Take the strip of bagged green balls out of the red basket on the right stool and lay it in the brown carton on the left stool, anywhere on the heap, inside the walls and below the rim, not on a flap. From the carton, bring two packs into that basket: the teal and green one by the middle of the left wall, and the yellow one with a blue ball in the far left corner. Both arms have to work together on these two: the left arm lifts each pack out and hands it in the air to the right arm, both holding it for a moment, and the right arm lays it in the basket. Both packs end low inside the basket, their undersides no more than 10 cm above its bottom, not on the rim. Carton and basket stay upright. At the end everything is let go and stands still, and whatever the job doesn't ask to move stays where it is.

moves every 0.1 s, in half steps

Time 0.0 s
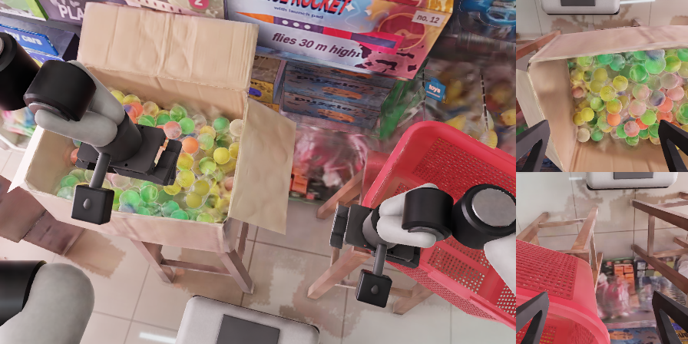C566 R546665286497600496404498527089e591597217 L457633308504600498403505524089e383586264

R509498504498508500500e500496500
R533490517496528501500e499482496
R569480531492556502500e500464492
R605466542490576500500e497448488
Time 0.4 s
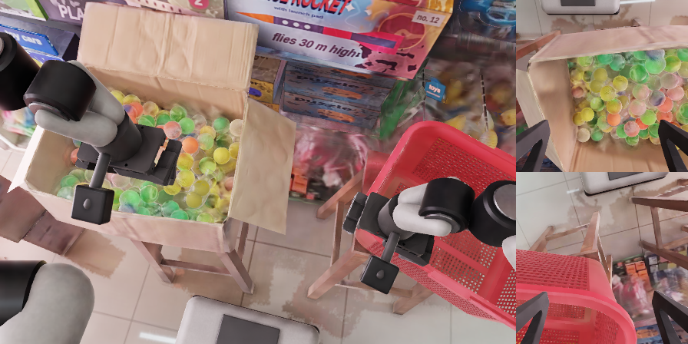C566 R554663290493599492414498551089e591594216 L457633308504600498403505524089e383586264

R622452546492586500500e495440487
R630440543494590499500e492438485
R625440531496582501500e492444483
R607442524500566500500e492454485
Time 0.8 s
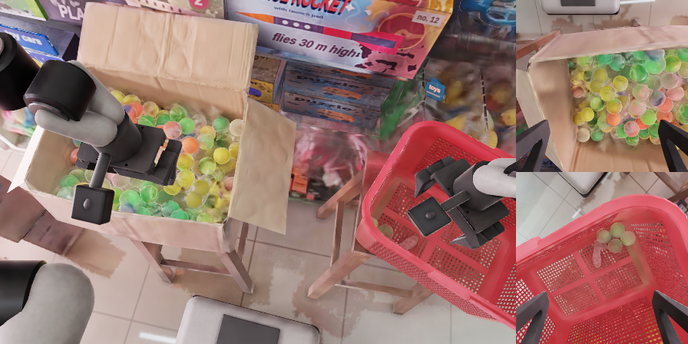C566 R577653297486599493457501590089e590584214 L457633308504600498403505524089e383586264

R569458514502542500500e493470489
R531478507501518498500e497484495
R509492504
R503494503
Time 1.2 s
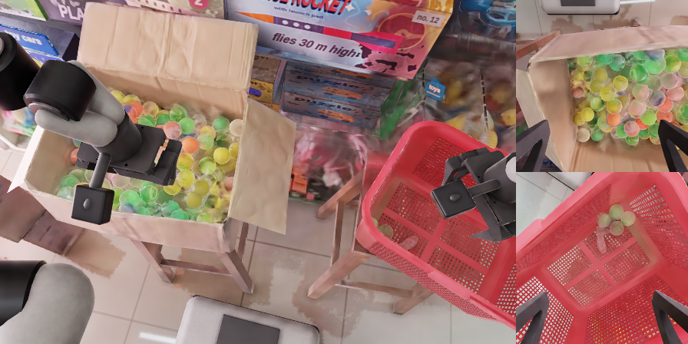C566 R583649299486599495469500595089e590580213 L457633308504600498403505524089e383586264

R503496503
R502498501
R502498501
hold
